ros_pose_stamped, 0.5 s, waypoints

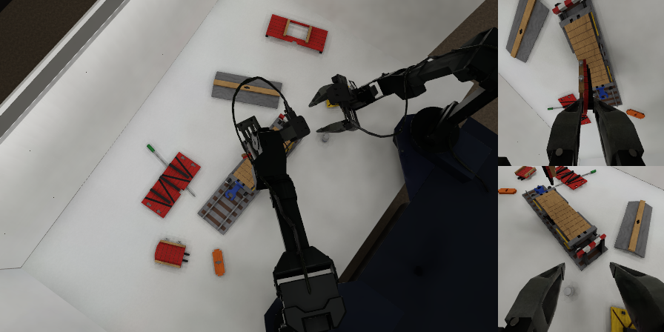R 263 -171 108, 49 58 -65, 76 -65 -1, 69. L 328 39 207, 17 0 -99, -89 43 -15, 13. Camera 177 251 1280, 13 -17 -98, -80 -60 0
right_pose: {position: {x: 0.2630, y: -0.1708, z: 0.1075}, orientation: {x: -0.825, y: -0.377, z: -0.380, w: 0.180}}
right_gripper: {position: 0.0686}
left_pose: {position: {x: 0.3277, y: 0.0388, z: 0.2069}, orientation: {x: -0.534, y: 0.841, z: -0.044, w: 0.074}}
left_gripper: {position: 0.0125}

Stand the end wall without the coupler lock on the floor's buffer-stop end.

right_pose: {position: {x: 0.2627, y: -0.1706, z: 0.1074}, orientation: {x: -0.825, y: -0.377, z: -0.381, w: 0.180}}
right_gripper: {position: 0.0690}
left_pose: {position: {x: 0.3217, y: -0.0087, z: 0.2124}, orientation: {x: -0.743, y: 0.669, z: -0.023, w: 0.009}}
left_gripper: {position: 0.0000}
